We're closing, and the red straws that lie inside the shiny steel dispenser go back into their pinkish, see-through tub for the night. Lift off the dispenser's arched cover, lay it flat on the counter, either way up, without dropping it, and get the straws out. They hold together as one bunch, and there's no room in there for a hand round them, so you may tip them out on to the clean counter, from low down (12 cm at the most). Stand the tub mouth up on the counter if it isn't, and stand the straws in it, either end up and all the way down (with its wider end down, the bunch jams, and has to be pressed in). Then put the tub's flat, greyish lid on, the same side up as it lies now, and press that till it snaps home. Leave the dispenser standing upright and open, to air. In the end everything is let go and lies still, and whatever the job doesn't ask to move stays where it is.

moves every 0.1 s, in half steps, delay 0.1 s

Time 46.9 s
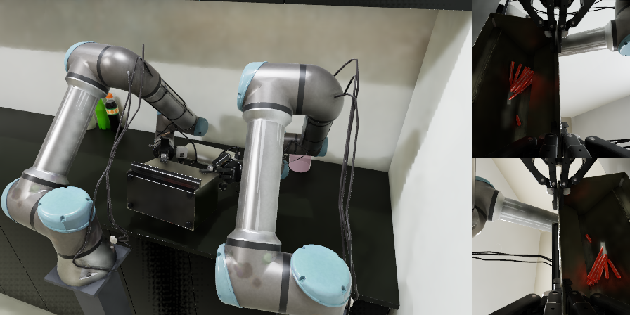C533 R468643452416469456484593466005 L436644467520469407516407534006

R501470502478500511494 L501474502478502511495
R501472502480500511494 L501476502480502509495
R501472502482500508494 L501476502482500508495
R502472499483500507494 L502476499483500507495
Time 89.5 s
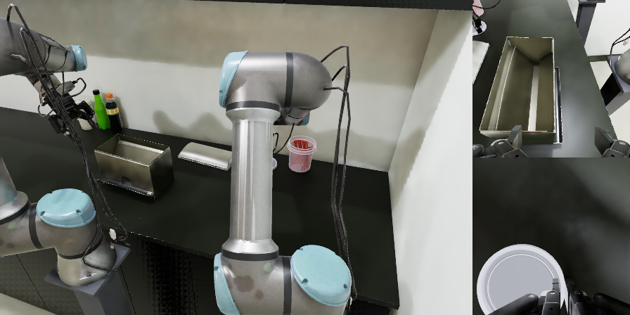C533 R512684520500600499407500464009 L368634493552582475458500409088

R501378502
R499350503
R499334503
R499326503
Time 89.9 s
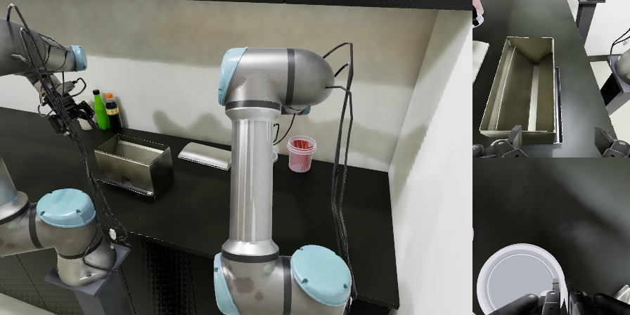C533 R512670520500600499407500464009 L368634493552582475458500409088

R500322500
R500362500
R499404498
R499442498
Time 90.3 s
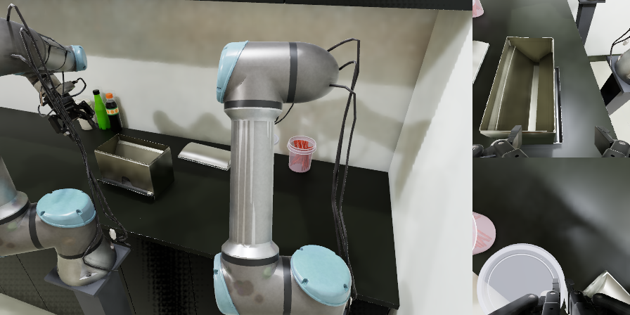C533 R512653520500600499407500464009 L368634493552582475458500409088

R500468500
R500480500
R498486501
R498490501
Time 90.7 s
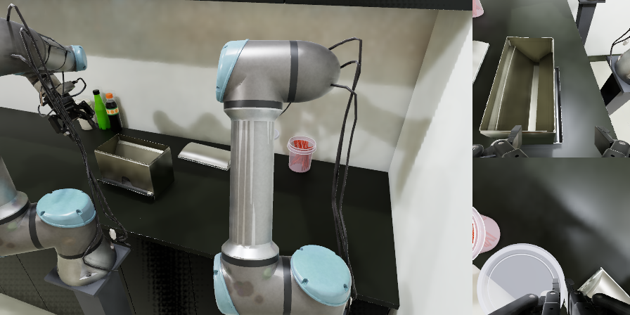C533 R512648520500600499407500464009 L368634493552582475458500409088

R498494501
hold
hold
hold
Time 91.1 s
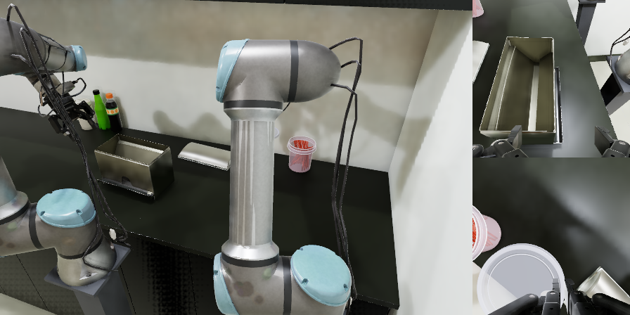C533 R512647520500600499407500464009 L368634493552582475458500409088

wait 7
R564508496
R679518482
R736522470
R710514472
R650508477
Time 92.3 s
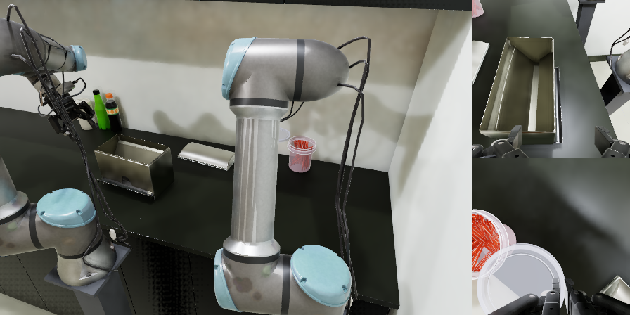C533 R531650518500600499407499464009 L368634493552582475458500409088

R587502484
R546498492
R522496495
R510496499
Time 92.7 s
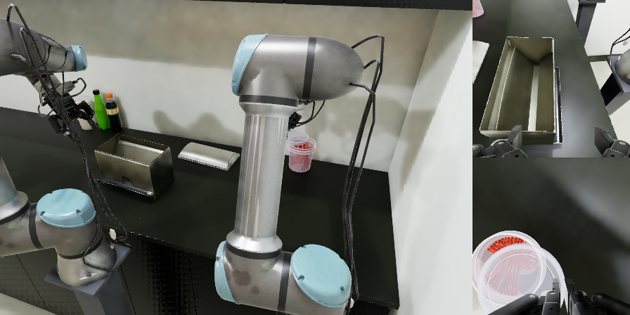C533 R542651516500600499407500464009 L368634493552582475458500409088

hold
R496498501
R494498502
R492500502
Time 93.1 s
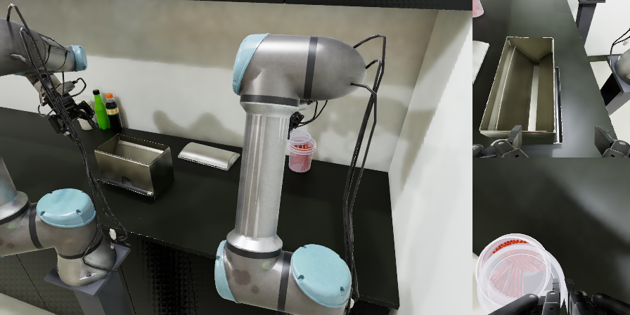C533 R543650516500600499407500464009 L368634493552582475458500409088

R492500502
R492500502
R496500501
hold
hold
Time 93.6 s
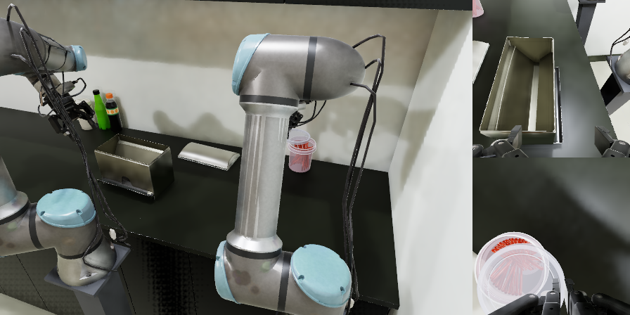C533 R542650517500600500407500464009 L368634493552582475458500409088

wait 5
R510504497
R516508497
R522512495
R523512495
R523512495
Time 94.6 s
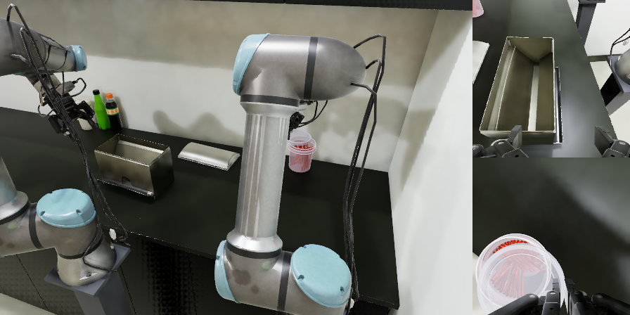C533 R544651516500600499407500464009 L368634493552582475458500409088

R523512495
R522510495
R520510498
R518510496
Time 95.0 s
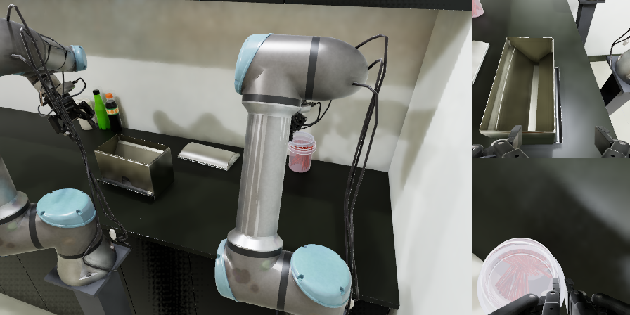C533 R547652516500600499407500464009 L368634493552582475458500409088

R516508497
R510506499
R506508500
R504508499
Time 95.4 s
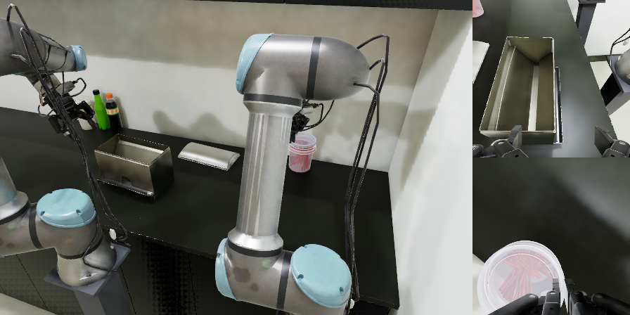C533 R548653515500600499407500464009 L368634493552582475458500409088

R502510499
R500508500
R500508500
R500508500
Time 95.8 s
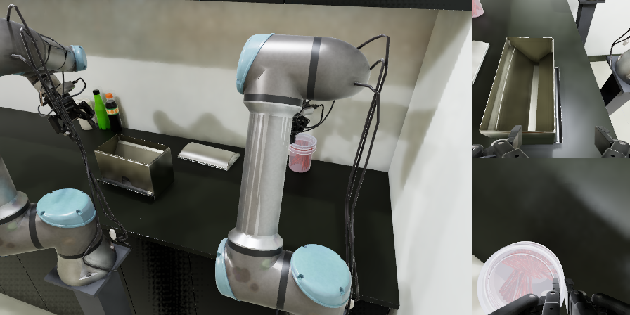C533 R548654515500600499407500464009 L368634493552582475458500409088

R500506500502500499516
R500504500502500499516
R500502500502500499516
R500500500500500500516
